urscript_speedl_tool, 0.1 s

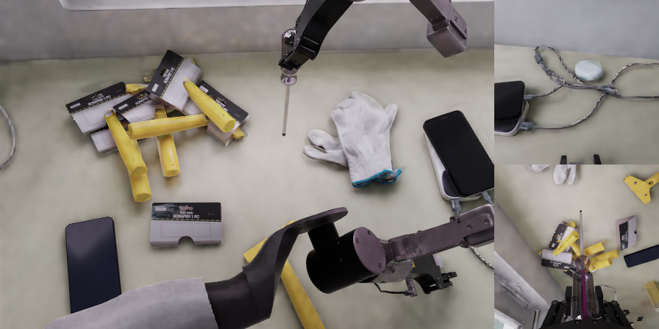R 58 542 399, -34 94 5, -25 -4 -97, 29. L 300 807 194, 73 67 15, 22 -2 -98, 36. Camera 837, 0 91 41, 100 0 0

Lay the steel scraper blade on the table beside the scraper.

speedl(in_tool([0.000, 0.000, 0.000, 0.00, 0.00, 0.00]), a=5) # right
rq_move(255) # right
speedl(in_tool([0.013, -0.001, -0.016, 0.00, 0.00, 0.00]), a=5) # left
rq_move(125) # left
